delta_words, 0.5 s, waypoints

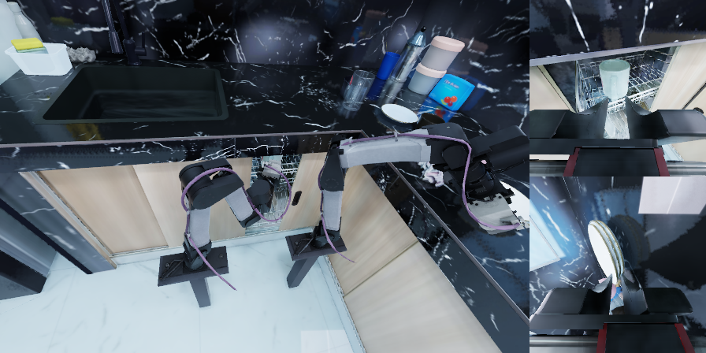R 614 374 361, 81 57 -11, -57 82 8, 18. L 93 603 616, 17 -16 97, 99 1 -17, 33. Camera 416, 8 72 69, 99 -11 0

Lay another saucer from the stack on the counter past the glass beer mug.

R right 1 away 2 tipright 1 open 1 L tipaway 0 open 1
